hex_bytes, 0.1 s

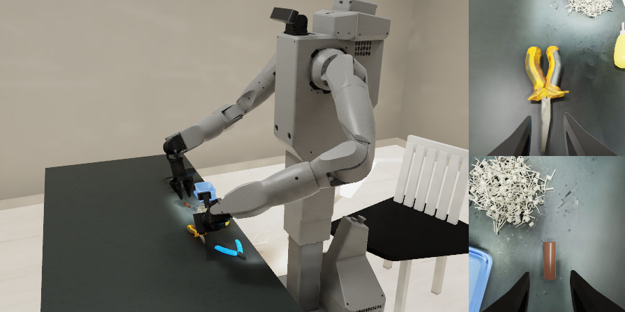R -204 838 1816, 25 90 -34, -81 0 -59, 36. L -106 814 1505, -27 64 72, 94 0 35, 28. Camera 881, 0 34 94, 100 0 0

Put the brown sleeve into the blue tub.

7EC8097F880080080098B800804808800800800AA2
